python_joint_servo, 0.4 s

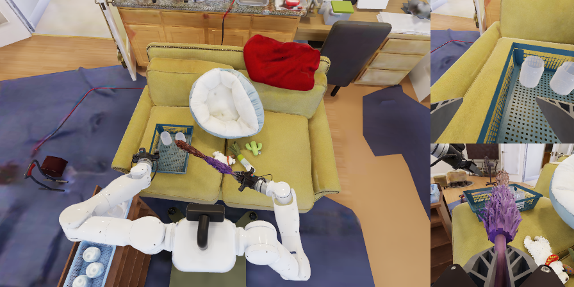R joints -111 -53 101 -115 20 18 59, 381 -115 188, 45 81 -37, 88 -48 1, 6. L joints 4 -3 25 -119 -103 3 44, 493 392 183, 76 19 -62, 24 -97 0, 86. Camera -109 -45 1403, 49 3 -87, 6 -100 0
right.servo_j([-1.931, -0.927, 1.761, -2.002, 0.341, 0.307, 1.035])
right.gripper.move(0.006)
left.servo_j([0.063, -0.055, 0.430, -2.085, -1.806, 0.052, 0.769])
left.gripper.move(0.086)

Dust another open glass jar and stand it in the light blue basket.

right.servo_j([-2.215, -0.973, 2.169, -2.018, 0.433, 0.243, 1.154])
right.gripper.move(0.000)
left.servo_j([0.140, -0.417, 0.337, -1.757, -1.887, 0.044, 0.735])
left.gripper.move(0.087)
